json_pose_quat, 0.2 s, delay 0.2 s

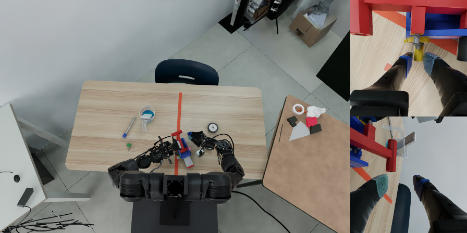R 289 -71 125, 36 93 -12, 14 7 99, 34. L 242 34 50, 44 -34 -83, -86 -41 -29, 14. Camera -41 -6 1324, 35 1 -94, 2 -100 -1
{"right": {"position": [0.289, -0.071, 0.125], "rotation": [0.088, 0.176, 0.727, 0.658], "gripper": 0.034}, "left": {"position": [0.242, 0.034, 0.050], "rotation": [0.016, 0.786, -0.544, 0.293], "gripper": 0.014}}

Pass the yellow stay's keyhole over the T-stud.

{"left": {"position": [0.235, 0.029, 0.050], "rotation": [-0.087, 0.741, -0.560, 0.360]}}
